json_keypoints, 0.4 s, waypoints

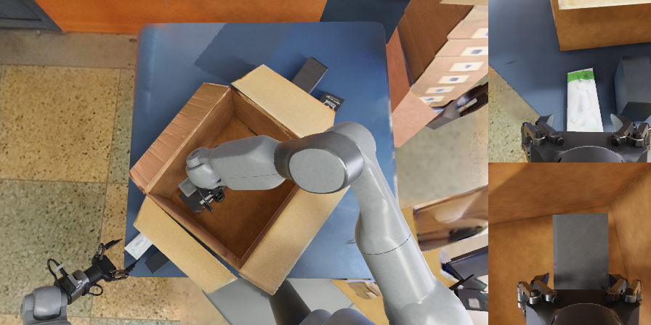R 519 -88 70, 0 11 -99, 100 -1 0, 89. L 546 240 51, 1 -65 -76, -100 -1 0, 89. Camera 357 -101 1138, 13 -12 -98, -68 -74 0
{"right": {"points": [519.3, -100.7, 189.8, 464.8, -87.3, 70.5, 573.7, -88.3, 70.4]}, "left": {"points": [544.4, 318.1, 142.1, 491.2, 239.7, 50.5, 599.9, 240.8, 51.0]}}

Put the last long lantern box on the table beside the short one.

{"right": {"points": [520.0, -100.8, 190.9, 467.3, -87.2, 70.7, 576.7, -87.5, 72.5]}, "left": {"points": [539.1, 348.1, 169.5, 485.1, 270.1, 77.8, 594.5, 271.2, 77.8]}}
